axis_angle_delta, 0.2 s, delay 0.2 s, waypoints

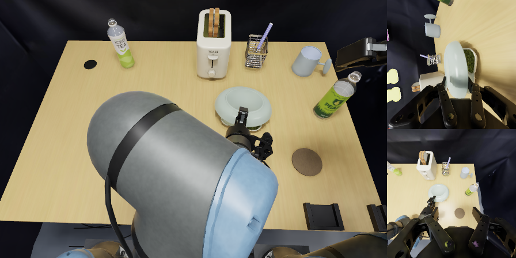R 379 -310 422, 48 -1 -88, 0 -100 1, 87. L 470 -148 74, 84 -20 -51, -50 12 -86, 54. Camera 74 -8 740, 46 3 -89, 3 -100 -2

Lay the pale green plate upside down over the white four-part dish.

right gripper: 8.7
left position: -0.3 0.1 -0.9; rotation: -0.09 0.99 -0.12 1.1; gripper: 5.4
